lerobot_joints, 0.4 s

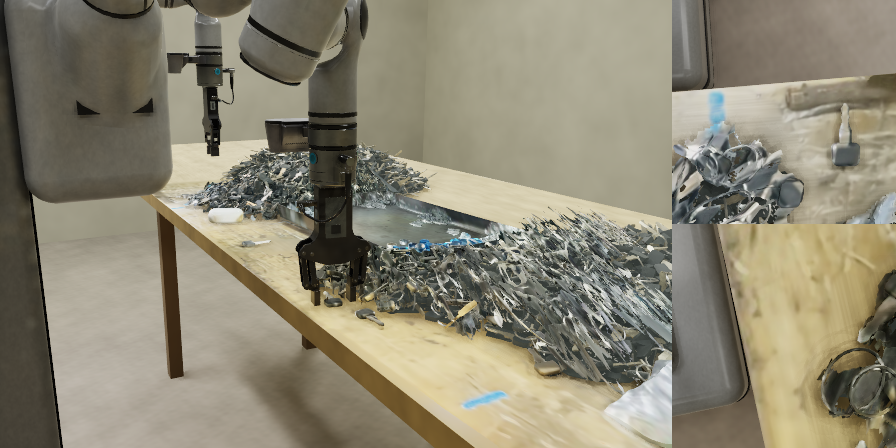R joints 20 75 -115 -119 -118 -95 152, 213 -276 18, 0 0 -100, 98 -20 0, 39. L joints -25 -50 107 77 92 90 -6, 291 449 107, 0 0 -100, 8 100 0, 31. Camera -143 -946 298, 46 85 -25, 88 -47 0
{"right_j1.pos": 20.3, "right_j2.pos": 74.7, "right_j3.pos": -114.8, "right_j4.pos": -119.4, "right_j5.pos": -118.1, "right_j6.pos": -95.3, "right_j7.pos": 152.1, "right_grip.pos": 59, "left_j1.pos": -25.4, "left_j2.pos": -49.8, "left_j3.pos": 107.4, "left_j4.pos": 77.3, "left_j5.pos": 92.0, "left_j6.pos": 90.0, "left_j7.pos": -6.2, "left_grip.pos": 47}

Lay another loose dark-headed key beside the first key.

{"right_j1.pos": 19.8, "right_j2.pos": 75.6, "right_j3.pos": -115.9, "right_j4.pos": -118.4, "right_j5.pos": -119.6, "right_j6.pos": -94.3, "right_j7.pos": 151.5, "right_grip.pos": 58, "left_j1.pos": -25.4, "left_j2.pos": -49.8, "left_j3.pos": 107.3, "left_j4.pos": 77.4, "left_j5.pos": 92.1, "left_j6.pos": 90.0, "left_j7.pos": -6.2, "left_grip.pos": 47}
